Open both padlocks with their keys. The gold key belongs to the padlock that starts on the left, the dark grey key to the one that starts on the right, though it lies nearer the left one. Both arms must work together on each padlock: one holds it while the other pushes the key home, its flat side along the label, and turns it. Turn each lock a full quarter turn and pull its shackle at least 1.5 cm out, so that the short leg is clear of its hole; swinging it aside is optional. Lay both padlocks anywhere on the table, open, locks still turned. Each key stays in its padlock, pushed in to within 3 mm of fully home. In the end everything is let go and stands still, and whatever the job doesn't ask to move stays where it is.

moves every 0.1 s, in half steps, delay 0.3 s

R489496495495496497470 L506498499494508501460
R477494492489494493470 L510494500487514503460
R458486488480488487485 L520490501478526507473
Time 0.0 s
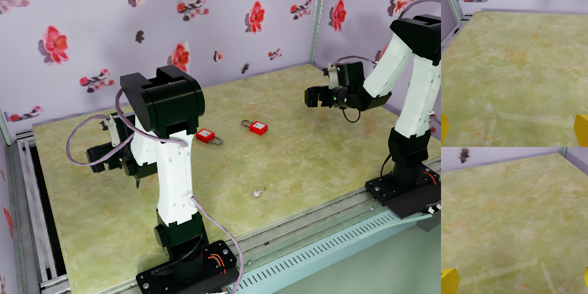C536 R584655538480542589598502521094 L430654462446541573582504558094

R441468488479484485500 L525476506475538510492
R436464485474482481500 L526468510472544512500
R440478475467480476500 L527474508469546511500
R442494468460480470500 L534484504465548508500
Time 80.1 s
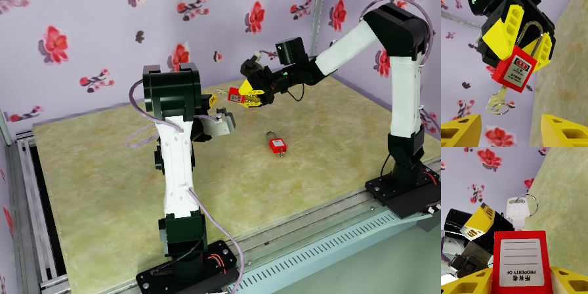C536 R514631491412521457493584554038 L500632479561495579532593480044

R535528475526456496490 L501524513468526472500
R538524472524458495490 L501528513464524471500
R537524474522460495490 L503534515461524472500
R537520476522462493490 L505532515461524474500
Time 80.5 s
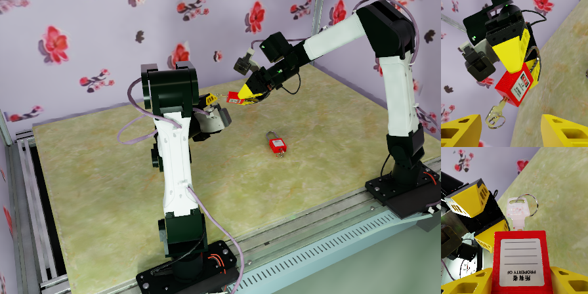C536 R513635494421533448482568571038 L501632480570495572540585466044

R534518479522462493490 L505532515461524474500
R532512477520464493490 L505536515459522476500
R533510475516468492490 L505542514456520477500
R531508473509472490490 L503540511461518480500
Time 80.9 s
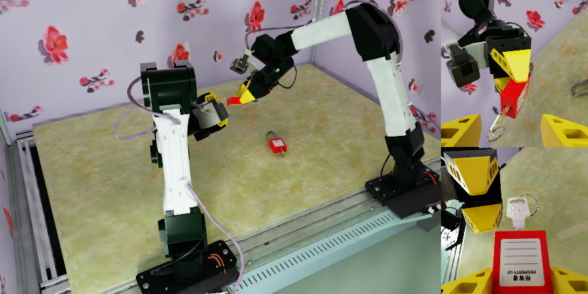C536 R514638495430544443468551580038 L503633482577495564545576452044

R527506472507474489490 L505540512461516482500
R524504471507476489490 L505542512459516482500
R522504470507476489490 L505542512459516482500
R520500468498484489490 L502540511425514459500
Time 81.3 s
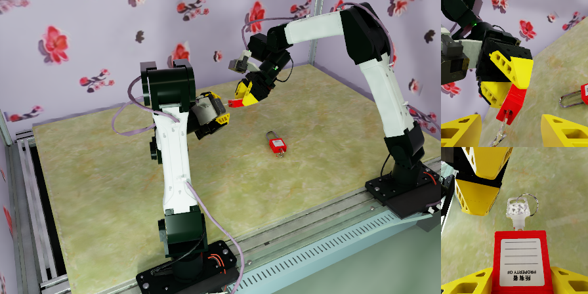C536 R516640497438554443457537582038 L504635483581496558546566440044

R517500465490488489490 L501540506391512439500
R518500461482492488490 L499534504362510422500
R514496460480494489490 L499532506350508413500
R512494460478496491490 L498530508343508409500
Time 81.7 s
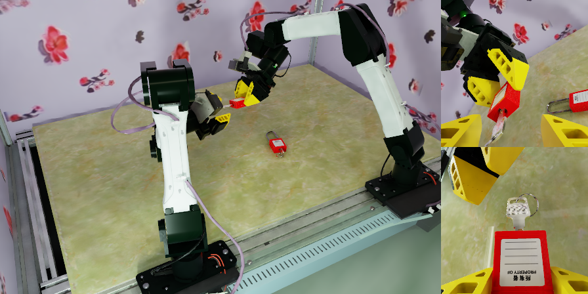C536 R517641499442561446451527583038 L505636484584497554550544426044

R512492460478498491490 L496528507341508406500
R511492464480498491490 L496526507340508404500
R509492471481500493490 L497526505340508404500
R509492480485500494490 L497528505340508404500
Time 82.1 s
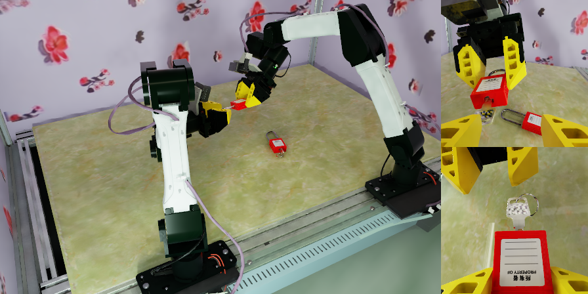C536 R517641497444562444450529582038 L505636484584497554550469419044

R507494487488500497490 L496528507341506406500
R504496493492500498490 L496526507341506406500
L496526507343506407500
L496524507383506431500
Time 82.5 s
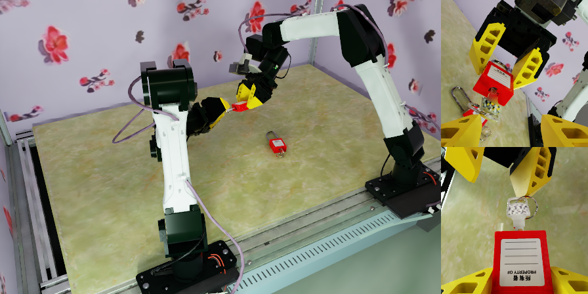C536 R519641494447559440450535579038 L505636484584497554519408465044

R499498504 L496524507424504457500
L496524507456504477500
L496524507472504487500
L496524507481502493500
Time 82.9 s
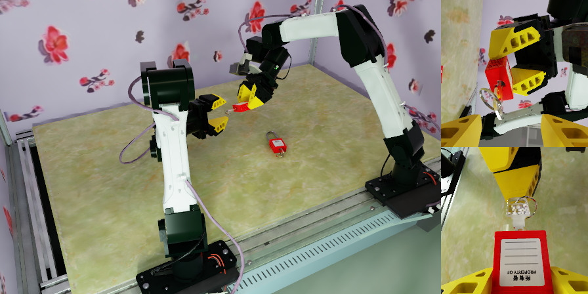C536 R519640493447558438450537578038 L505636484584497554484403520044

L496524507485502494500
L497524505488502497500
L497518503492502498500
L498508501
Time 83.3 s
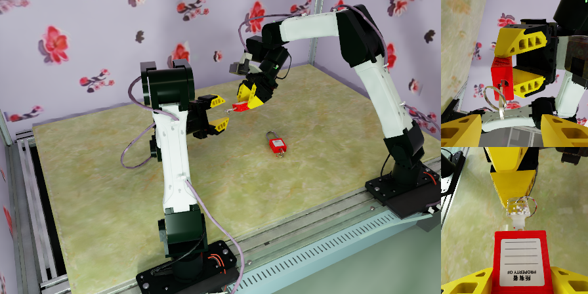C536 R519640493447558439450537578038 L505637485584498554479406528044

hold
hold
hold
L504498507502500500495
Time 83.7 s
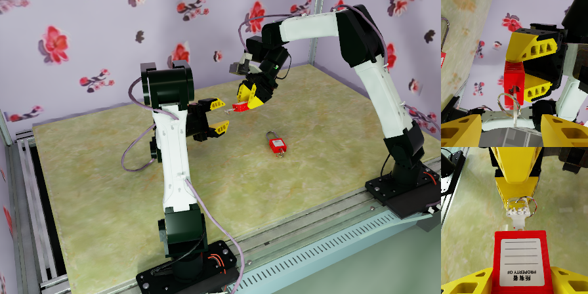C536 R519640493447558439450537578038 L505639485585499553479408532044

L509498514502500499495
L516498518
L522500518
L525496514
L517494514
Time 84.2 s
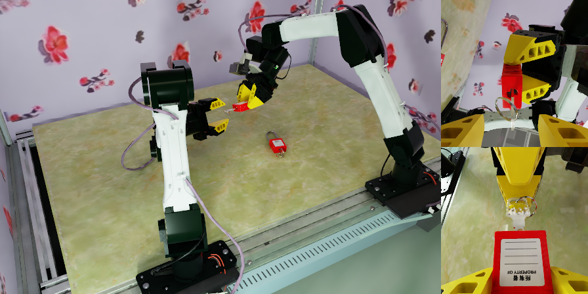C536 R519640493447558439450537578038 L505640487585499552479408533040

L507496514502494500483
L501498513502494500483
L500500510500494500492
L500500508502494500500
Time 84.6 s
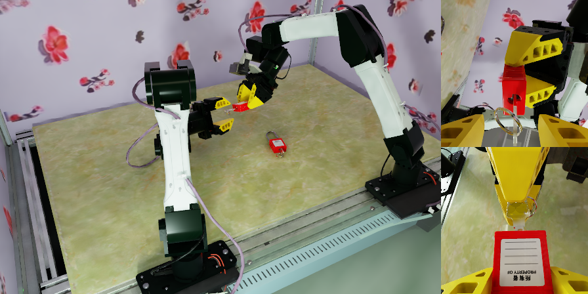C536 R519640493447558439450537578038 L509639487587498550479408532032

L500500508502494500500
L502500507
L501500504502496500477
L501500502502498500477
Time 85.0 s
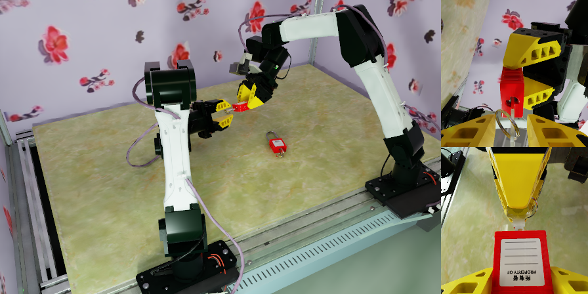C536 R519640493447558439450537578038 L509639488586498551479408532024

L500500500502498500493
hold
hold
hold
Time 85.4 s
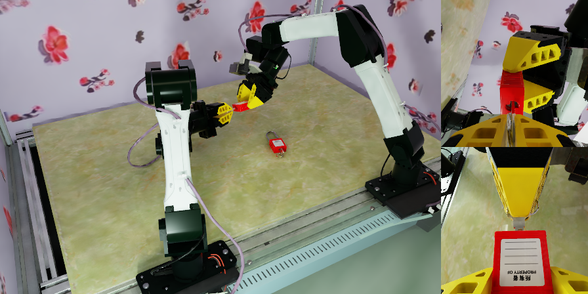C536 R519640493447558439450537578038 L509639488586498552479408532004

L503500503
L509500506
L514498510
L516498512
L512496509536500521497
L507496506572500544497
R499496498 L503494503599500561497
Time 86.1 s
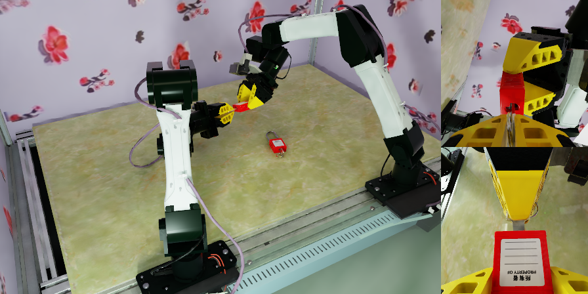C536 R519641494447559439450537579038 L510640489585498553478408532004

R499496498 L503494503613500570497
L503494503620500574497
R499496498 L503494503623500577497
R499496498 L503494503625500577497
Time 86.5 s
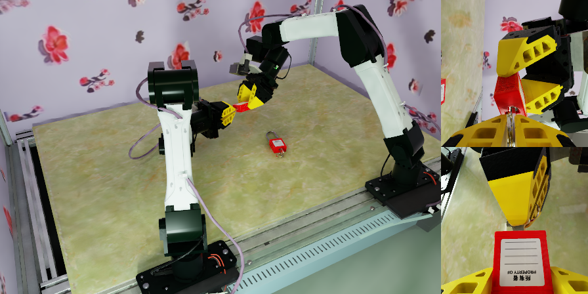C536 R519641494447559439450536579038 L511640490585498553500400496004

R499496496494504499490 L504492499633500581497
R499496496494504499490 L504492499631500581497
R499496496 L504492499629500578497
R499496496 L502492499595502558497
